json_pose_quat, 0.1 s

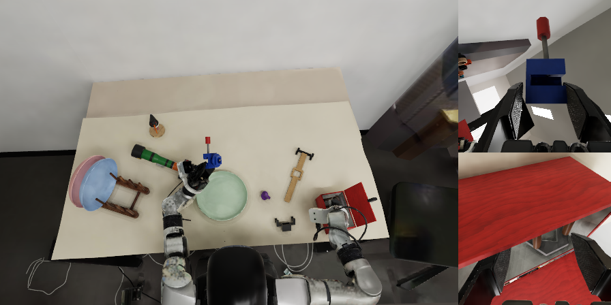R 257 -384 54, 46 -40 -79, 89 13 44, 61. L 367 67 227, 42 -57 71, -37 61 70, 41. Camera 29 24 1023, 43 -3 -90, -3 -100 1
{"right": {"position": [0.257, -0.384, 0.054], "rotation": [0.321, 0.658, 0.681, 0.015], "gripper": 0.061}, "left": {"position": [0.367, 0.067, 0.227], "rotation": [0.886, 0.358, 0.131, 0.263], "gripper": 0.041}}

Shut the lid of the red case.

{"right": {"position": [0.253, -0.384, 0.063], "rotation": [0.320, 0.659, 0.681, 0.015], "gripper": 0.062}, "left": {"rotation": [0.886, 0.358, 0.131, 0.262], "gripper": 0.000}}
